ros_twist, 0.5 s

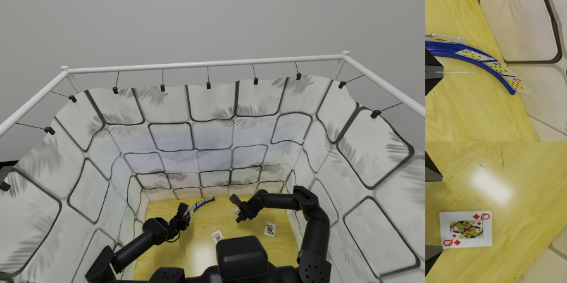R 416 -125 72, 22 7 -97, 63 -77 8, 75. L 409 225 139, 54 -32 -78, -52 -85 -1, 1. Camera -64 75 1297, 70 -4 -72, -9 -100 -3

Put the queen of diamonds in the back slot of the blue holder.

right_twist: {linear: {x: 0.033, y: -0.017, z: -0.028}, angular: {x: -0.07, y: 0.24, z: 0.02}}
right_gripper: {position: 0.074}
left_twist: {linear: {x: 0.015, y: 0.048, z: -0.031}, angular: {x: 0.08, y: -0.05, z: 0.09}}
left_gripper: {position: 0.000}
